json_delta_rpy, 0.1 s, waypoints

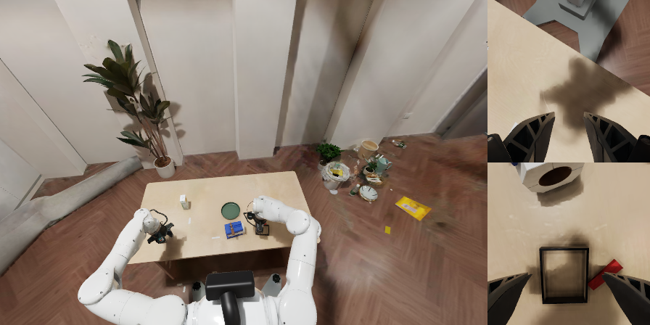R 487 -173 61, 1 1 -100, 99 -15 1, 79. L 416 372 125, 2 -17 -99, -55 82 -15, 30. Camera -78 -30 1257, 68 -5 -73, -7 -100 0

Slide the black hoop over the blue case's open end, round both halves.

{"right": {"position": {"x": -1.0, "y": -1.7, "z": -9.0}, "rotation": {"roll": -0.1, "pitch": 0.1, "yaw": -0.1}}, "left": {"position": {"x": -0.1, "y": -0.2, "z": -0.1}, "rotation": {"roll": -0.1, "pitch": 0.1, "yaw": 0.1}}}
